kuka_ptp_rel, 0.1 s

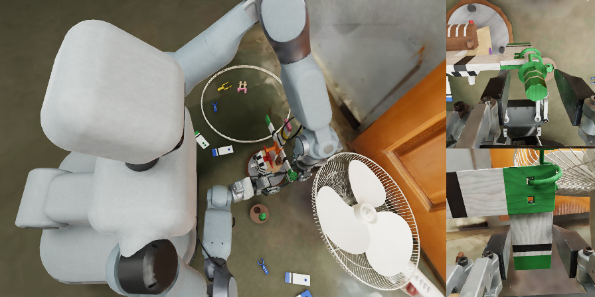R joints 141 -72 115 86 27 22 70, 431 86 274, 96 25 -7, 25 -97 0, 41. L joints -62 -80 121 -101 160 14 -35, 441 76 362, 4 -3 -100, 24 -97 4, 43. Camera 159 -190 1290, 1 38 -93, 100 -3 0

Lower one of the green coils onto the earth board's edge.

R: GRIP(0.0)
L: PTP_REL {A1 0.07, A2 0.40, A3 -0.31, A4 0.14, A5 -8.70, A6 -6.22, A7 -2.03}
L: GRIP(44.3)
